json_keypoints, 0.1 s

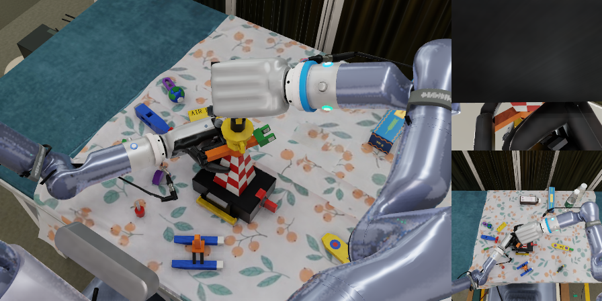R 418 -1 256, 21 15 -97, -60 80 0, 25, tips -36 71 128, -36 118 135, -33 84 80, -50 84 71, -68 90 65. L 418 4 105, -3 -96 26, 100 -2 2, 41, tips 47 60 130, 50 122 137, 39 83 80, 54 84 68, 70 91 59. Camera 9 -247 822, 48 32 -82, 55 -83 0
{"right": {"points": [393.2, -19.4, 372.0, 431.5, -19.4, 256.0, 404.1, 17.0, 256.0], "thumb": [-35.8, 70.6, 128.4], "index": [-36.1, 118.4, 134.6], "middle": [-33.2, 83.8, 79.5], "ring": [-49.8, 84.2, 71.3], "little": [-67.7, 89.7, 64.5]}, "left": {"points": [421.5, 119.4, 73.5, 448.3, 2.9, 105.9, 387.5, 4.4, 104.5], "thumb": [46.5, 59.7, 130.0], "index": [50.3, 121.6, 136.8], "middle": [39.2, 83.1, 79.5], "ring": [53.9, 84.5, 68.4], "little": [69.9, 91.3, 58.9]}}

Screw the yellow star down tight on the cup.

{"right": {"points": [394.3, -19.1, 365.2, 432.9, -19.7, 249.2, 405.0, 18.9, 249.4], "thumb": [-35.8, 70.9, 128.3], "index": [-36.1, 118.4, 134.5]}, "left": {"points": [422.1, 121.3, 73.0, 429.0, 5.3, 104.4, 409.0, 5.7, 104.0], "thumb": [46.6, 59.5, 130.0], "index": [50.3, 122.2, 137.0], "middle": [39.3, 83.1, 79.6]}}
